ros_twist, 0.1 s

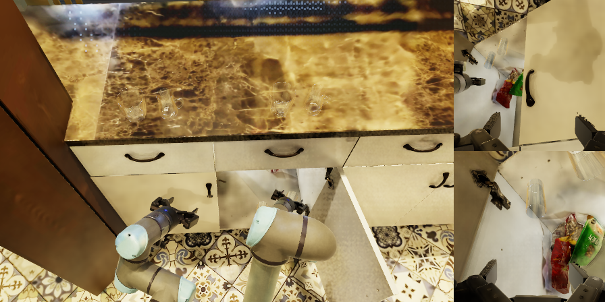R 583 -309 -565, 61 -41 -68, 56 83 0, 87. L 419 127 -222, 62 -35 -70, 49 87 0, 87. Camera -41 -1 860, 52 -2 -85, -4 -100 -1

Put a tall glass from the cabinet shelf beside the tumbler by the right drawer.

right_twist: {linear: {x: 0.016, y: 0.003, z: -0.056}, angular: {x: -0.01, y: 0.00, z: -0.04}}
right_gripper: {position: 0.087}
left_twist: {linear: {x: 0.006, y: -0.019, z: -0.058}, angular: {x: -0.01, y: -0.02, z: -0.05}}
left_gripper: {position: 0.088}
